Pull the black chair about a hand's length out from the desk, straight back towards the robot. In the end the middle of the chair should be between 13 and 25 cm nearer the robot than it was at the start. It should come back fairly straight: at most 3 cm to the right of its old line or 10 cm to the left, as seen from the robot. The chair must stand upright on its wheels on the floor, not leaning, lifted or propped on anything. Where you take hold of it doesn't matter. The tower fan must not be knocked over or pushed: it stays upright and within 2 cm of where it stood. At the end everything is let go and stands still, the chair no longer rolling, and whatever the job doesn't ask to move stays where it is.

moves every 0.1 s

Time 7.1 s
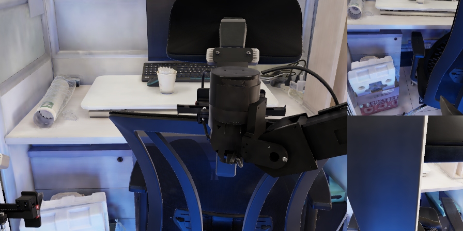C522 R526551408513501599599498487038 L430595395517522596598491484088

R490497481500496499490
R490497484501496499490
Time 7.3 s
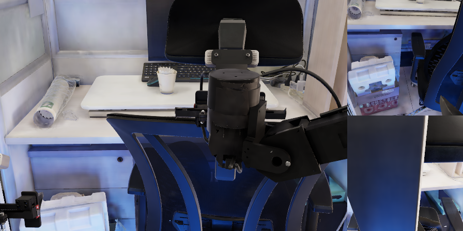C522 R525551406513501599599498487038 L430595395517522596598491484088

R491497486501496499490
R491497486501496500490
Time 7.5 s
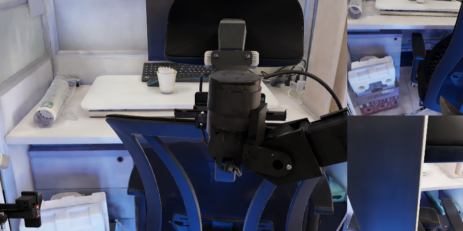C522 R525551404513501599599498487038 L430595395517522596598491484088

R491497485500496500490
R491497486500495500490
